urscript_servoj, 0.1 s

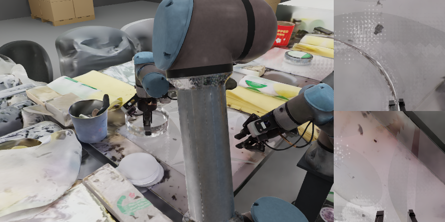R joints 130 -106 158 -177 -110 -11, 241 -19 121, 64 9 -77, -57 73 -39, 31. L joints 60 -67 103 -126 -90 -74, 572 100 59, 0 0 -100, -70 71 0, 4. Camera -55 676 669, 58 -63 -52, -73 -68 1
servoj([2.2642, -1.8525, 2.7563, -3.0840, -1.9199, -0.1882]) # right
rq_move(164) # right
servoj([1.0519, -1.1642, 1.7927, -2.1948, -1.5768, -1.2916]) # left
rq_move(243) # left

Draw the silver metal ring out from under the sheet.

servoj([1.8558, -2.0838, 2.6014, -2.5269, -1.7383, -0.1383]) # right
rq_move(163) # right
servoj([1.0508, -1.1171, 1.8243, -2.2726, -1.5768, -1.2927]) # left
rq_move(169) # left
